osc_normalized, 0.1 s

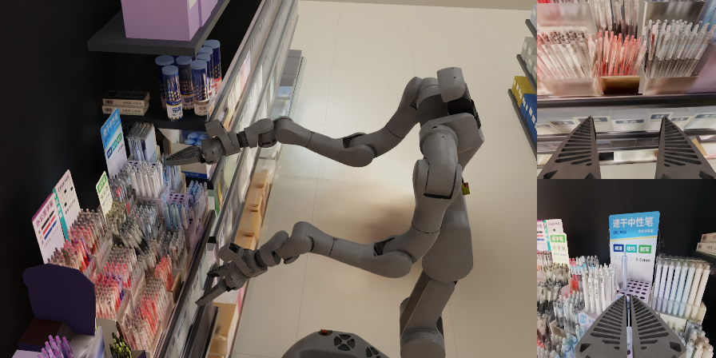R 702 -58 312, 91 36 -21, 38 -93 2, 4. L 524 224 24, 76 -1 -65, -2 -100 -1, 119. Base. Camera 89 1535 1385, 14 -81 -56, -99 -17 0

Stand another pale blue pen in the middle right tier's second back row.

[0.004, 0.003, 0.000, -0.001, -0.008, -0.001, 1.00, 0.000, 0.000, 0.000, 0.000, 0.000, 0.000, -0.98, 0.000, 0.000, 0.000]
